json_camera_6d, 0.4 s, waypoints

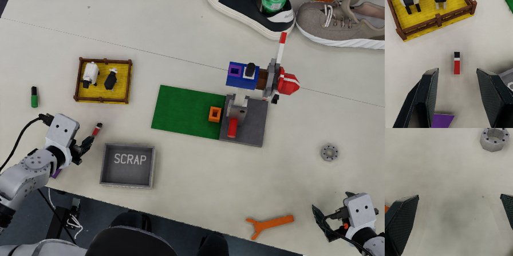R 311 166 900, -30 -51 81, 94 -32 15, 82. L -248 13 922, 34 -43 83, 89 44 -14, 39. Camera 947, 0 -29 -96
{"right": {"position": [0.311, 0.166, 0.900], "rotation": [-0.183, -0.798, -0.574, 0.937, -0.319, 0.145], "gripper": 0.082}, "left": {"position": [-0.248, 0.013, 0.922], "rotation": [0.308, -0.787, -0.534, 0.887, 0.440, -0.137], "gripper": 0.039}}

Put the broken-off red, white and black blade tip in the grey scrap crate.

{"right": {"position": [0.311, 0.166, 0.900], "rotation": [-0.183, -0.798, -0.573, 0.937, -0.319, 0.145], "gripper": 0.082}, "left": {"position": [-0.248, 0.020, 0.924], "rotation": [0.314, -0.790, -0.528, 0.884, 0.446, -0.142], "gripper": 0.038}}
